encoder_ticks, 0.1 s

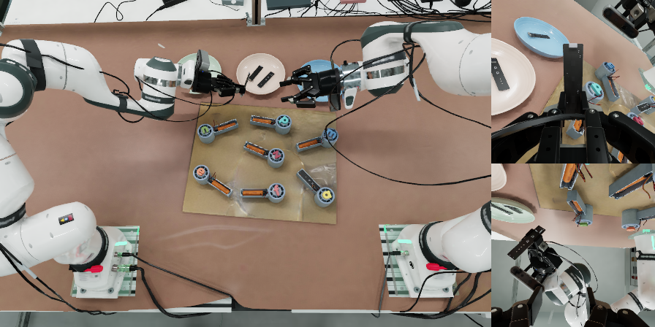R joints 21 16 4 -127 100 117 34, 460 -76 232, -3 96 -27, -100 -4 -4, 54. L joints 25 53 -58 -112 -66 153 105, 534 61 141, 0 -94 -33, -85 -17 50, 20. Camera -68 26 1037, 34 2 -94, -1 -100 -3
2288,2226,2097,599,3181,3379,2438,54,2328,2655,1385,769,1294,3788,3247,20

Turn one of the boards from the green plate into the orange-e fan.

2282,2302,2102,673,3222,3346,2519,54,2382,2790,1294,759,1228,3783,3541,0
